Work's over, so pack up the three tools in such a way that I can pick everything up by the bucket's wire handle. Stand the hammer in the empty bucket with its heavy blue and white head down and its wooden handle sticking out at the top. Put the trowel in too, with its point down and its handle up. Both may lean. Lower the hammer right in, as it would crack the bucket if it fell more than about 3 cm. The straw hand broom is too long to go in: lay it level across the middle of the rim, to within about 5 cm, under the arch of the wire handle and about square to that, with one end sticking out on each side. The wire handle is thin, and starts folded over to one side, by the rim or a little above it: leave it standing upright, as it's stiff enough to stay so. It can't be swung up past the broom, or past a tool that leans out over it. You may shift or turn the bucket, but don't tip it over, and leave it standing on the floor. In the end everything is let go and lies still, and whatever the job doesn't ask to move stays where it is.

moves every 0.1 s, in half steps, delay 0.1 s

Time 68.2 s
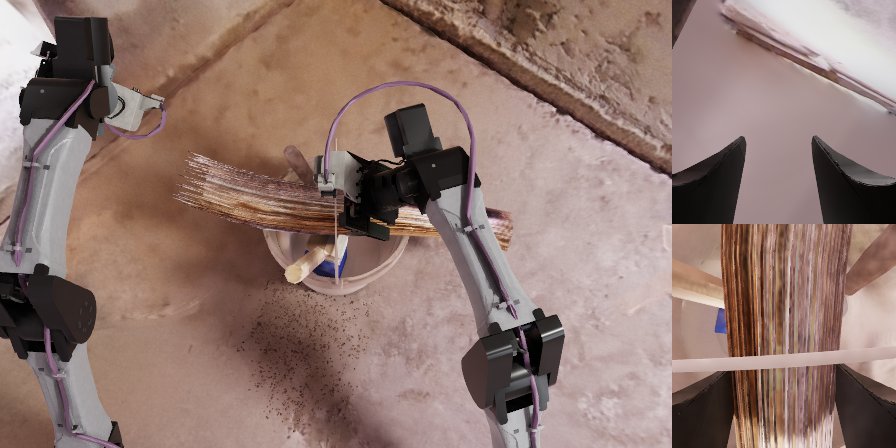C563 R510719364432572515504483598067 L388681406443556560470555422050

R500502502500500500521
R500502500500500500519
R504500499
R506500499
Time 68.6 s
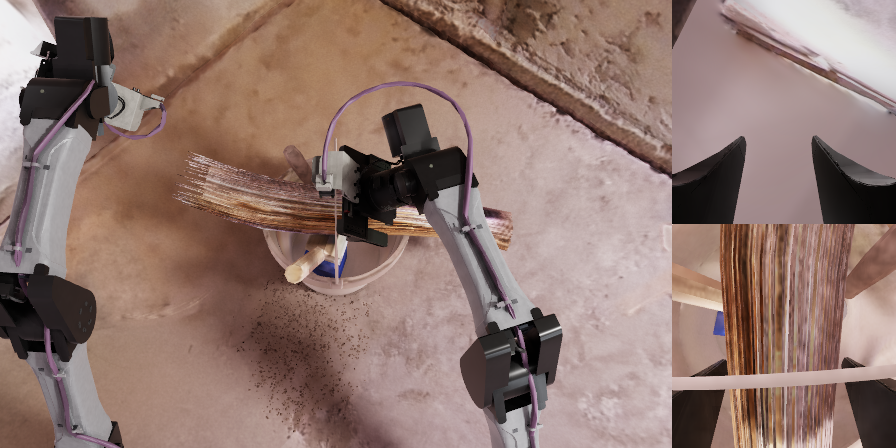C563 R509719364432572515503482598086 L388681406443556560470555422050

R506500499
R506500499
R519484495
R535468491
R555438488507500503500
R570408494517500508500
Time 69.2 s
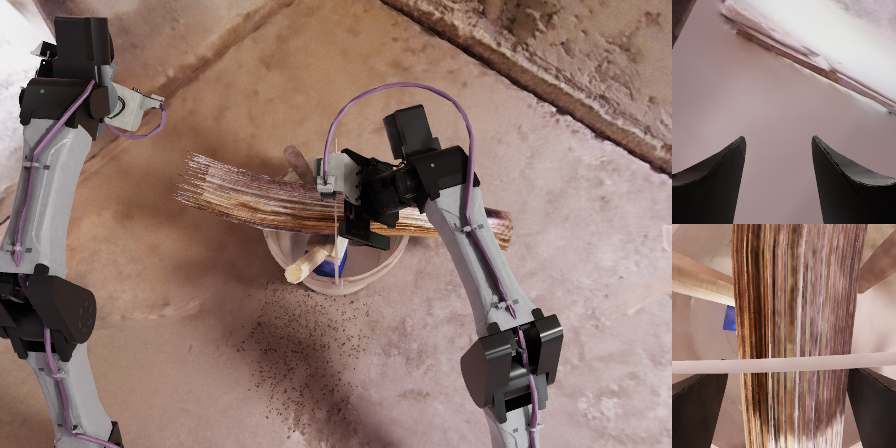C563 R511719362433573513503486599086 L388681406443556560470555422050

R573390489526498510500
R566374482532496513500
R545392477528494514500
R531422477522494511500
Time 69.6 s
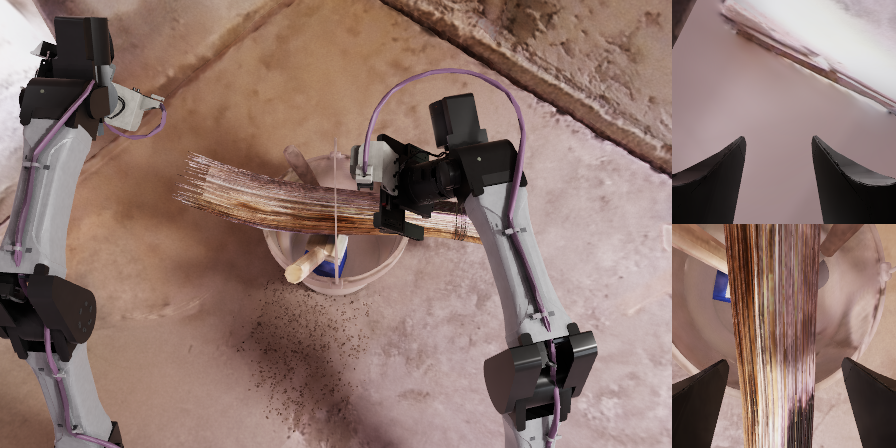C563 R523707362432570521506476597086 L388681406443556560470555422050

R516460483511494506500
R506482485505496503500
R504486487
R504486487
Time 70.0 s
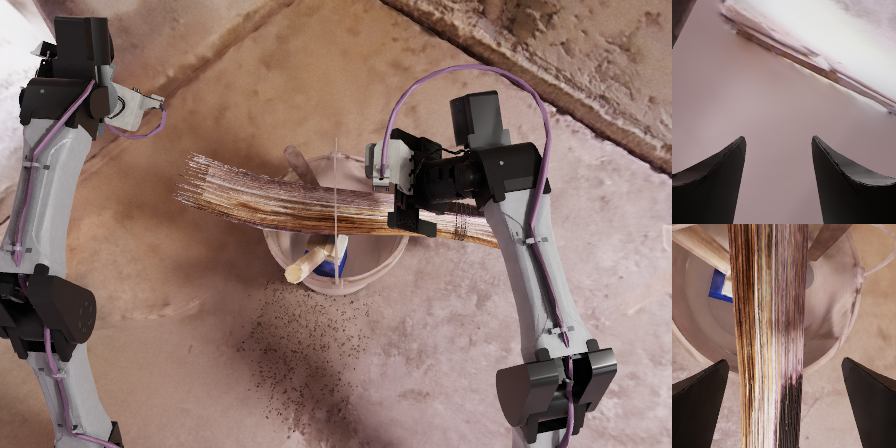C563 R525702361430567524505470595086 L388681406443556560470555422050

R504480489
R504480489
R504480489
R503484491
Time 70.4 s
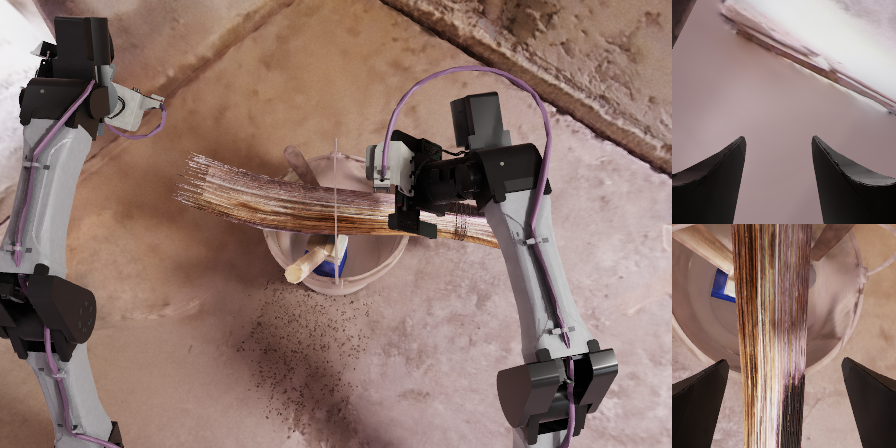C563 R525701360429566524504470595086 L388681406443556560470555422050

R501490496
hold
R500504500
R500504502
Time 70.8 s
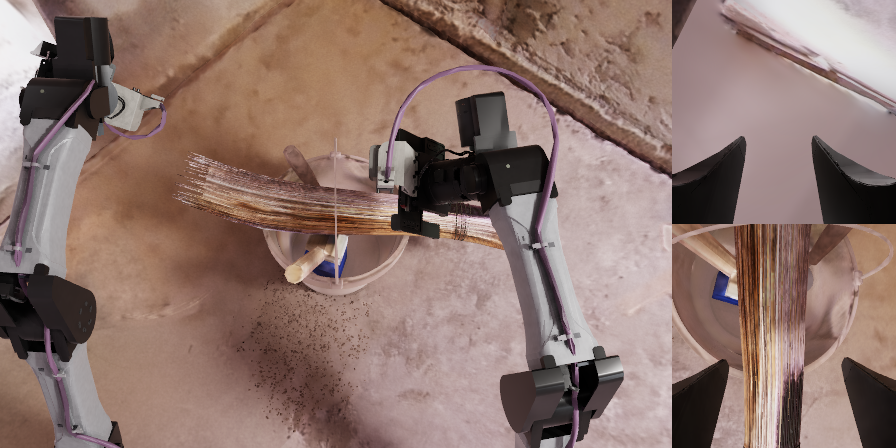C563 R525699360428565525504469595086 L388681406443556560470555422050

R500504502
R500504502
R500504502
R500504502
R500504502
R500504502
R500504502
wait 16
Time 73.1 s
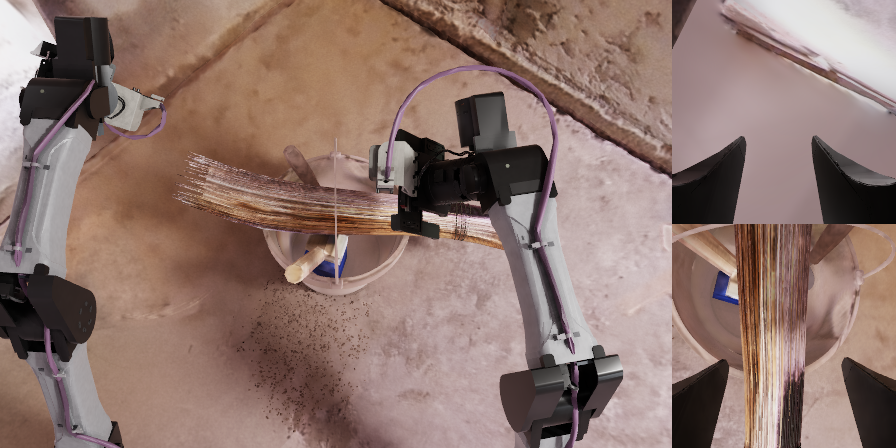C563 R525699360428565524504469595086 L388681406443556560470555422050

done
